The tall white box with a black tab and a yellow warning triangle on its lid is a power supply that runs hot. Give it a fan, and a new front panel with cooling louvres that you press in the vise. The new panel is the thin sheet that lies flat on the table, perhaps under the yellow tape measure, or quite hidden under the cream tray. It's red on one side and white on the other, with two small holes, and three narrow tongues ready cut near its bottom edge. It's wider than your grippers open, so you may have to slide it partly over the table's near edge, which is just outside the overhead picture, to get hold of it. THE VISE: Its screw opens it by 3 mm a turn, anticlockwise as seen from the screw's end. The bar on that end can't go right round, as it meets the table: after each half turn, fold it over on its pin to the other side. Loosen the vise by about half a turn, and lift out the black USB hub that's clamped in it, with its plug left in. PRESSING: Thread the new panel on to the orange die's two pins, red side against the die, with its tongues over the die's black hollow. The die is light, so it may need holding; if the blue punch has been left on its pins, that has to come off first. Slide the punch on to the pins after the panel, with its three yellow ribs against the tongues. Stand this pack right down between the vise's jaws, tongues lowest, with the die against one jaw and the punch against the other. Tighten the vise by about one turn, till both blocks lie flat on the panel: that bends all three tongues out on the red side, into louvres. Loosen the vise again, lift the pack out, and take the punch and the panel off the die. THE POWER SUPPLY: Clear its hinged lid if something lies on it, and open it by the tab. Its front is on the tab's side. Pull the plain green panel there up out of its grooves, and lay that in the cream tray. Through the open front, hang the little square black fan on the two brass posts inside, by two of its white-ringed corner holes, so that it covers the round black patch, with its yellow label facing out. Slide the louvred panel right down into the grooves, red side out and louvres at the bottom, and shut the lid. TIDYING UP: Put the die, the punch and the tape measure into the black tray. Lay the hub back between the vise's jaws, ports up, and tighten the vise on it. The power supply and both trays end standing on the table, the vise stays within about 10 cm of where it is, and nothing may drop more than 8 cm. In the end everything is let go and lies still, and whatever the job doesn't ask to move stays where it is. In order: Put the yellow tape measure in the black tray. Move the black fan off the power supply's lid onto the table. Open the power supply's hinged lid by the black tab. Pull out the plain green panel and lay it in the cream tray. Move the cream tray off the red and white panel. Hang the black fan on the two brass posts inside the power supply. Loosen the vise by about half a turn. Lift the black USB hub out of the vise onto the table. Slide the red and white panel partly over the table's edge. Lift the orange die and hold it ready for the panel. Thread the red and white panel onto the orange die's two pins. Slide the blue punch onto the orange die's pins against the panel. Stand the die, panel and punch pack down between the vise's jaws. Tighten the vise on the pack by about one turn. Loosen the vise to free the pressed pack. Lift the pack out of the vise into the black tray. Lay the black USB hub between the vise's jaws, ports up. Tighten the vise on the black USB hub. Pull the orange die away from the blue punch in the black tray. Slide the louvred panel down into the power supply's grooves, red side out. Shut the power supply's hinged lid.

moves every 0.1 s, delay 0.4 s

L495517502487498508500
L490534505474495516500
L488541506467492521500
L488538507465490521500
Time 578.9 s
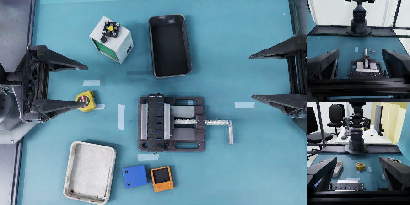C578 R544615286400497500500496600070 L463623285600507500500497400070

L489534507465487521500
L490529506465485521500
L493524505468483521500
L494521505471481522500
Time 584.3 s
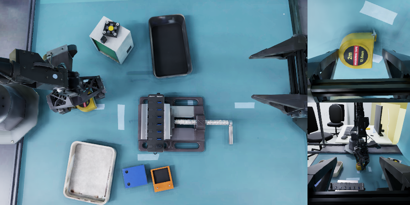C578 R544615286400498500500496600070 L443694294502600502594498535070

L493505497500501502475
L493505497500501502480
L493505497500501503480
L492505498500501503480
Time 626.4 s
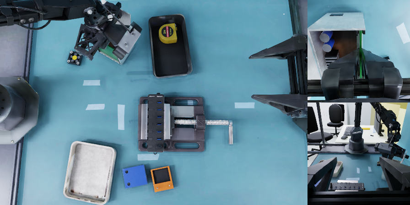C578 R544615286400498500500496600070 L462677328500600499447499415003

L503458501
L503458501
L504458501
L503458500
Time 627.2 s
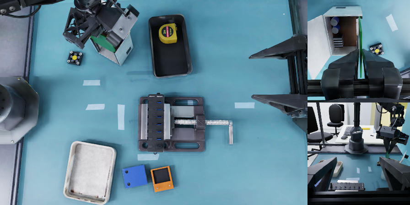C578 R544615286400498500500496600070 L461658328498600498446497416003

L503489501
L503490501
L502492500
L501496500
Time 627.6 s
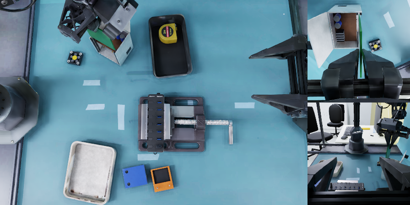C578 R544615286400498500500496600070 L461651328498600498446497416003

hold
hold
hold
hold
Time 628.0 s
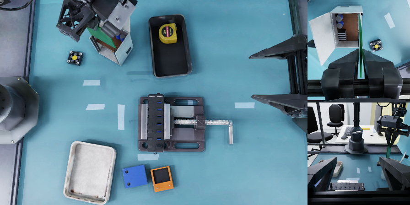C578 R544615286400498500500496600070 L462649328500600499446499416003

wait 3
L498505475495500503498
L495509450489499506498
L492518431482498509498
L490524426478498511498
L489526427475497513498
L488527427473496515498
L488530426471496516498
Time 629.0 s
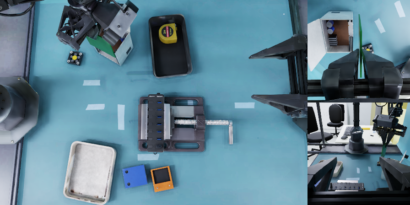C578 R544615286400498500500496600070 L462649318498600491449492415003

L488530425470496517498
L488529426470495517498
L488529426471495517498
L488529426473496515498
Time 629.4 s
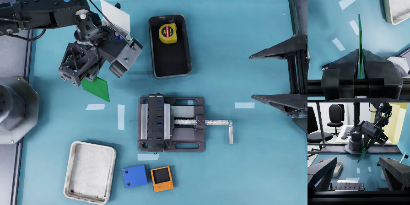C578 R544615286400498500500496600070 L459656293487592463456462419003

L488530427475496514498
L488537437480497512498
L489543448485498509498
L491544470491498507498
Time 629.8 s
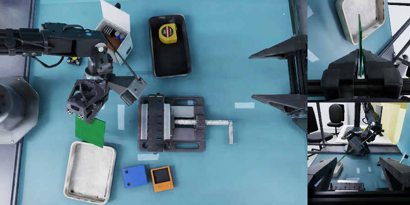C578 R544615286400498500500496600070 L456664268476572434469430435003

L492542486496499505498
L493528496498499503498
L492515498498500503498
L491506498498500503518
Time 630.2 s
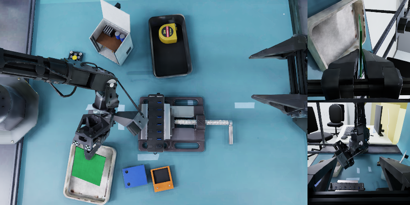C578 R544615286400498500500496600070 L454676247472554421479416450003

L491505499499500503518
L492504499499500503513
L491504499499501503500
L491504499499501503500
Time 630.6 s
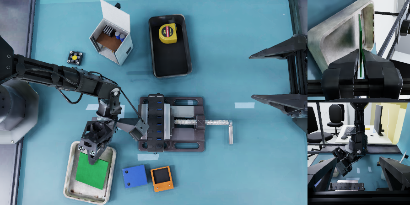C578 R544615286400498500500496600070 L455683245472552419480415451005

L491504499498501503500
L491504499498501503500
L493504504498501503500
L495505509499501503500
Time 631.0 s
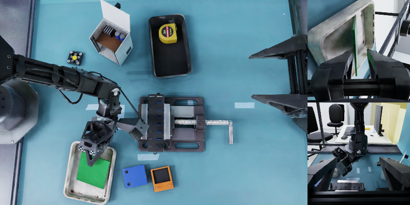C578 R544615286400498500500496600070 L454683245473552419481415451020

L498502513
L501500516
L502497518
L501495517
L499497512
L498499506
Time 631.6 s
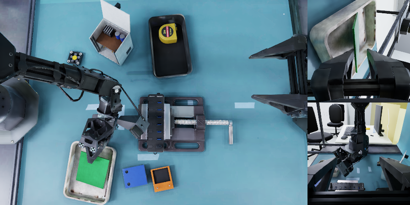C578 R544615286400498500500496600070 L455683248471552420481415451020

L496501502
L496502501
L496502501
L496501501
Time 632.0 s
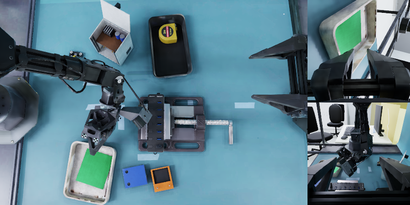C578 R544615286400498500500496600070 L456681253471552420481415452020

L496502501
L496502500
L496501501
L496502501
L496502500
L496502501
L496502501
L496502500
L496502500
L496502500
L496502500
L496502501
L496501500
L496502500
L496502500
L496502500
L496503500
L497502500
L498501500
L498501500
L498501500
L498493500
L498485499
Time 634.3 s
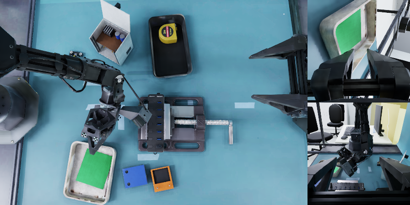C578 R544615286400498500500496600070 L456681253471551419482414452020

L498478500
L500475500
L504481493505511490508
L508488487510522482508
L509494481514531475505
L509499482515534473500
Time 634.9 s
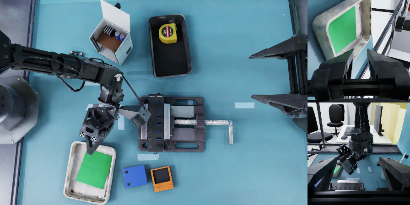C578 R544615286400498500500496600070 L455677253470550419483413453020

L511500485516534472500
L512500488516534471500
L513499487516534470500
L512500487515534471500
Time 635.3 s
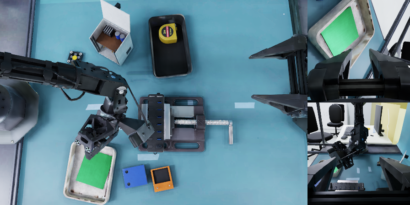C578 R544615286400498500500496600070 L456675249462565434455425451027

L513499486515535471500
L514498486515534471500
L516498482515534471500
L517499480515534471500
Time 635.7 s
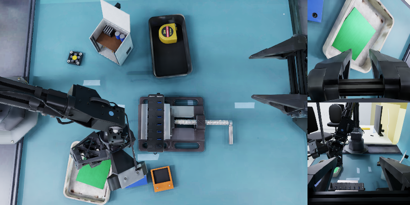C578 R544615286400498500500496600070 L458677245465587465418453467027

L511498485509522481500
L505497492504511490500
L504496500501503496500
L503495500
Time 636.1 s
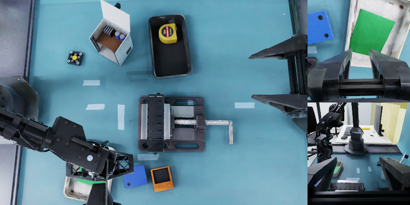C578 R544615286400498500500496600070 L461679240486599493401486501027

L502495499
L502495499
L502495499
L502496499
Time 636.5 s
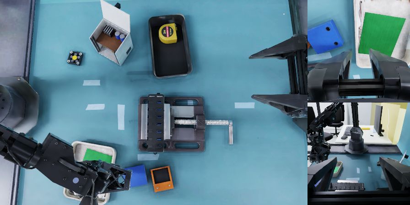C578 R544615286400498500500496600070 L463680238496600500401496515027

L502496499
L502497499
L501497499
L502497499
L501497499
L501497498
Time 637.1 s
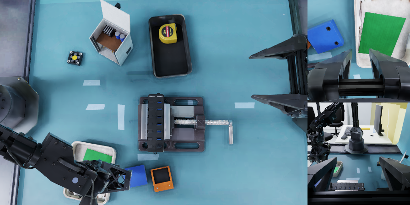C578 R544615286400498500500496600070 L463679238497600500401497515027

L501497499
L501497499
L501497499
L501498499
L501497499
L501498499
hold
L501498499
hold
L501509498
L502519497
L501525497
L499528498
L500524498
L498518498
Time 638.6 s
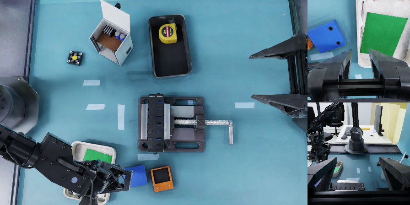C578 R544615286400498500500496600070 L464680237499600500401499516027

L498515499501499501500
L497515499
L498515499
L498515499
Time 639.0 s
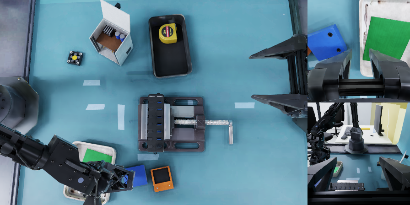C578 R544615286400498500500496600070 L464686237499600499401500516027

L497515499
L497515499
L497512498
L497510499
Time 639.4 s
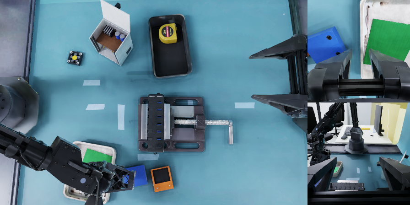C578 R544615286400498500500496600070 L465689237500600499401500515027

L497508500
L497507500501499502473
L497506499501500502473
L497506500501499502485
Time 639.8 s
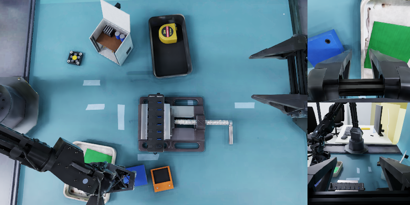C578 R544615286400498500500496600070 L465692236500600499401500515027

L498505499
L498505499
L498505499
L498505499
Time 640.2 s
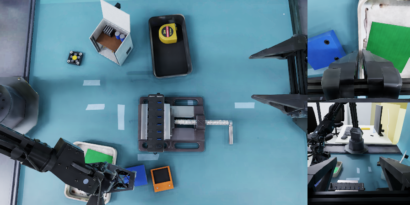C578 R544615286400498500500496600070 L465692236499600499401500515002

L498505499
L498505499
L498505499
L498505500
L498505500
L498505500
L498505499
L498500499
L498495500
L498490499
L501486498
L498480509
L493476520499500497498
L493481521
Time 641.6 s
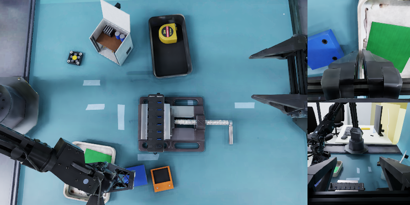C578 R544615286400498500500496600070 L464692237497600500401497514002

L490490529
L487496534
L487497533
L487497535
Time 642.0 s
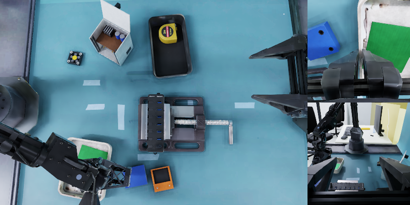C578 R544615286400498500500496600070 L462687240498600500401498515002

L485498537500501499498
L487499534
L486500535
L485500535
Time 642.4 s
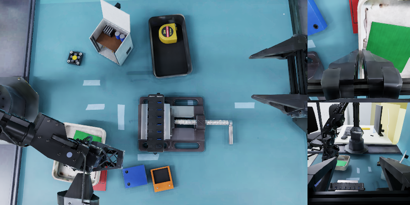C578 R544615286400498500500496600070 L457685251498600500401498515002

L485501533
L487502529
L489502523
L490503520
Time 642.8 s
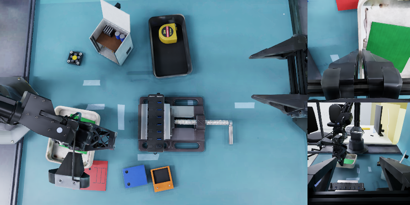C578 R544615286400498500500496600070 L452684262499600500401499516002

L492503516
L494502512
L495504510
L494507508
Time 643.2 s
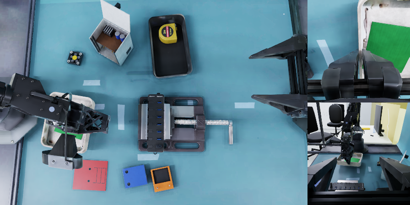C578 R544615286400498500500496600070 L448684272500600500401500516002

L495508508
L495508508
L496507508
L497506506499499500498
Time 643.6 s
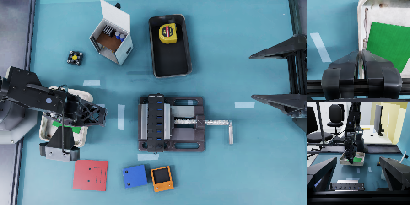C578 R544615286400498500500496600070 L447685276500600500401500516002

L497505503
L498503502
L498503501
L498502501
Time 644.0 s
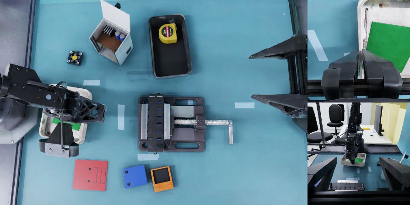C578 R544615286400498500500496600070 L446686278500600500401500516002

L498502501
L498502501
L498503501
L498503501
L499502501
L498502502
L498502502
L498502501
hold
L498502500
L499502500
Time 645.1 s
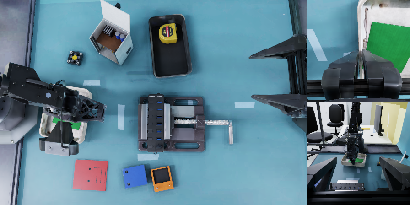C578 R544615286400498500500496600070 L446687278501600499401501515002

L499502500
L499502500
L499502500
L499502500
hold
L499502500
hold
L500504500
L499507500
L499508500
L500508500
L500508500
L499507500
L499508501
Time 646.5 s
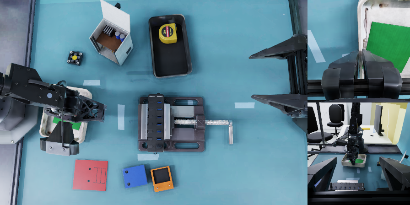C578 R544615286400498500500496600070 L445688278500600499401501515002

L499509501
L500508500
L500508500
L500508501
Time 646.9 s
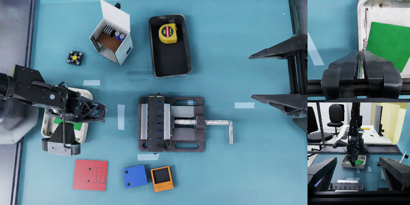C578 R544615286400498500500496600070 L445691278500600499401501515002

L500500500
L500500500
L500500500
hold
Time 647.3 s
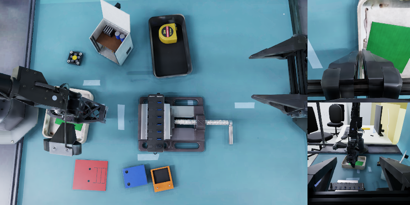C578 R544615286400498500500496600070 L445693278500600499401501515003

L500500500500500500526
L500500500500500500526
L499500500500500500519
hold
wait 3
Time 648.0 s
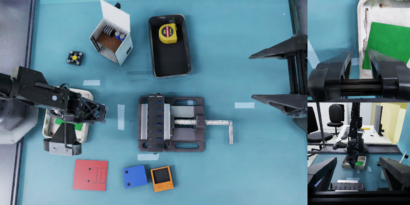C578 R544615286400498500500496600070 L445693278500600499401501515026

L500490500
L501480500
L502472500
L505468500
L502473508498485498500
L498480517496470498500
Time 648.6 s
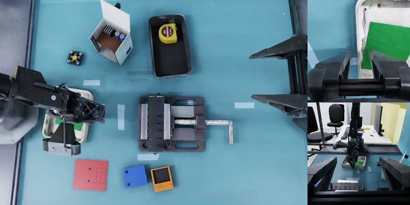C578 R544615286400498500500496600070 L444692278500600499401500515028

L497488523495459498532
L495494523494456499532
L493498520493455500520
L493499518493455501500
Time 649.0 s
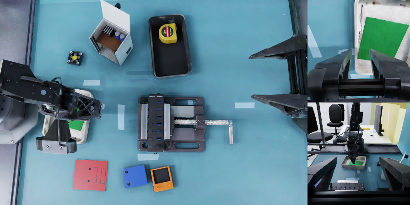C578 R544615286400498500500496600070 L443684280499600498400500505028

L494500517493455501500
L495500516493455501500
L495500516493455501500
L495500516492455502500
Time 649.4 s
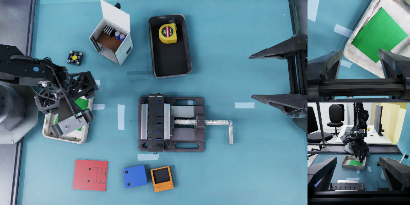C578 R544615286400498500500496600070 L443682288503600491412499452059

L495500515492455502500
L495500515492455502500
L495500514491455502500
L495500515491455502500
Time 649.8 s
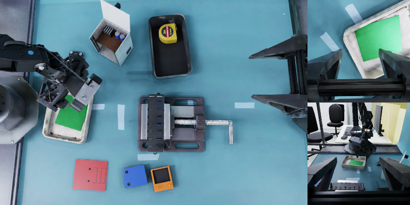C578 R544615286400498500500496600070 L441682294507599486453491412059

L496500516491456503500
L496500516491456502500
L495501515490456503500
L495501515489456503500
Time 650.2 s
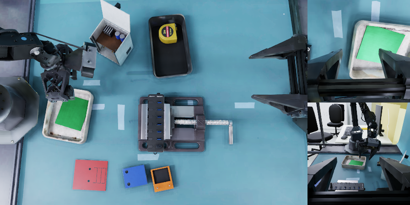C578 R544615286400498500500496600070 L439682300513597482508480402059

L496500515489456503500
L495501515488456503500
L494502515488456503500
L494502515487456503500
